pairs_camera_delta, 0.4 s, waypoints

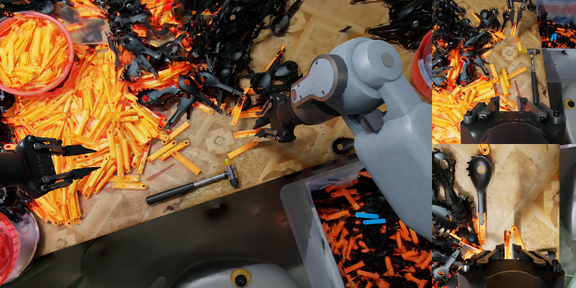R 86 -27 690, -34 21 92, 14 98 -17, 12. L -216 28 568, 54 -5 84, 33 93 -16, 29. Camera 736, 0 -17 -99

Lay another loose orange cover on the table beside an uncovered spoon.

R: position x=+36 y=+18 z=+8 rotation rx=+0.1 ry=+0.1 rz=-0.2 grip=-12 | L: position x=-1 y=+0 z=+0 rotation rx=+0.0 ry=-0.1 rz=-0.1 grip=+1
